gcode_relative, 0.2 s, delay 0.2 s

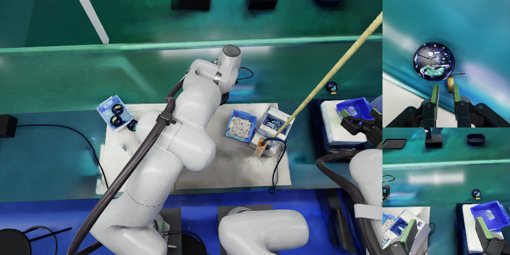R 351 -542 380, 83 1 -56, 1 -100 -1, 91. L 609 -159 18, -3 1 -100, 58 -82 -3, 25. Camera 63 -5 1114, 33 0 -95, -3 -100 -2

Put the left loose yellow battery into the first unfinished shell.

T1 G91 G1 X0.0 Y0.0 Z0.0 A0.0 B0.0 C0.0 S90.7
T2 G91 G1 X-0.4 Y0.5 Z0.5 A-0.1 B0.3 C-0.2 S25.6
